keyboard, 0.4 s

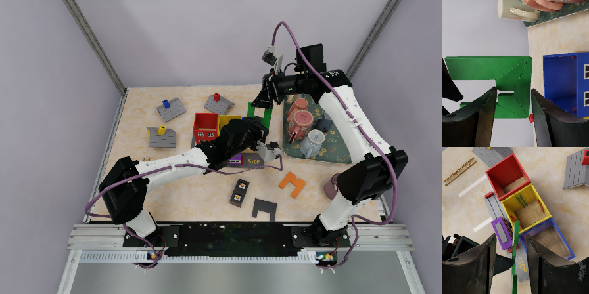R 100 560 498, -84 45 30, 47 32 82, 33. L 110 631 453, 73 29 62, -6 93 -37, 37. Camera 863, -3 87 50, 100 3 0

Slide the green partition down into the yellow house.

R> a4 f9 s6 k3 q1 l1 L> x37
